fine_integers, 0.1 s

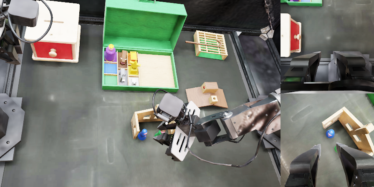R -59 1 99, 24 45 -86, 87 -50 -1, 28. L 106 352 206, 1 -37 -93, -100 0 -1, 25. Camera -260 191 700, 46 -21 -86, -10 -98 19
-5851,111,9874,-24132,-13963,-6518,2814,10561,35223,20614,20148,-20140,3955,2481

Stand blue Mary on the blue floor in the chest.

-5151,163,8404,-24255,-13988,-6585,2696,10576,35234,20628,20146,-20142,3954,2376
